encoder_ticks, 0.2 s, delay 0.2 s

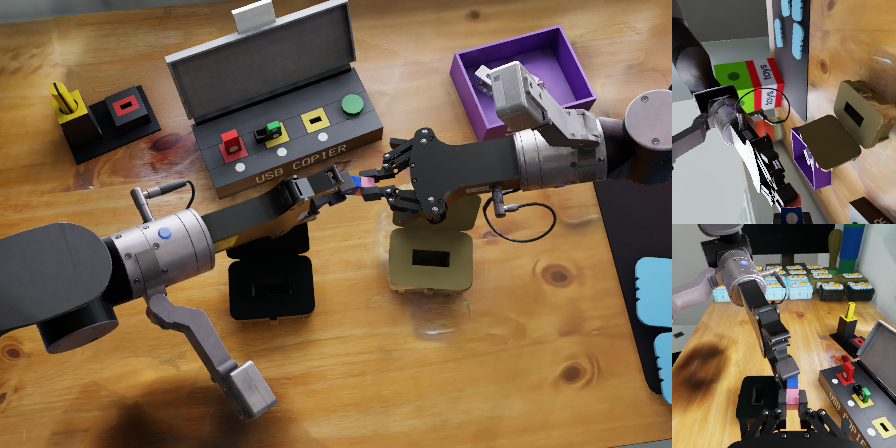R joints 65 52 -91 -84 66 -15 52, 411 -38 166, -2 98 -22, 100 2 0, 10. L joints -78 59 111 -115 28 -2 9, 404 1 171, 41 -87 -28, 0 31 -95, 21. Camera 125 14 812, 36 -2 -93, -5 -100 0
2790,2642,1009,1088,2796,1874,2638,10,1157,2721,3305,743,2368,2024,2147,21

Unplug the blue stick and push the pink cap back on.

2791,2639,1009,1085,2796,1874,2638,0,1157,2721,3305,742,2368,2024,2147,34
